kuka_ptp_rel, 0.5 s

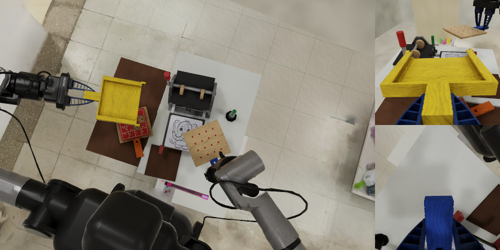R joints -120 -89 93 -121 61 -77 -82, 303 -199 161, -1 9 -100, -73 69 7, 29. L joints 19 96 19 -87 -7 -77 6, 348 302 258, 29 -92 -25, -95 -30 0, 29. Camera 228 -119 1245, 16 8 -98, 41 -91 0

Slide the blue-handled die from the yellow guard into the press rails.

R: PTP_REL {A1 2.89, A2 6.56, A3 -4.62, A4 -0.59, A5 2.56, A6 -0.04, A7 23.80}
R: GRIP(0.0)
L: PTP_REL {A1 -10.75, A2 -9.84, A3 0.93, A4 0.21, A5 -12.06, A6 -2.43, A7 36.73}
L: GRIP(0.0)
